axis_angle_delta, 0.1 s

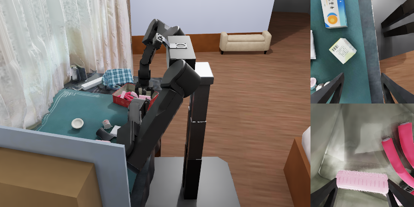R 284 -315 37, 1 -1 -100, 100 -2 1, 73. L 283 90 117, -8 -25 -96, -95 31 -1, 61. Base. Camera 233 1224 1035, -1 -83 -56, -100 1 0

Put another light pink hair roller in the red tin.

right position: 0.0 0.0 0.0; gripper: 8.9
left position: 0.0 0.0 0.0; gripper: 6.2
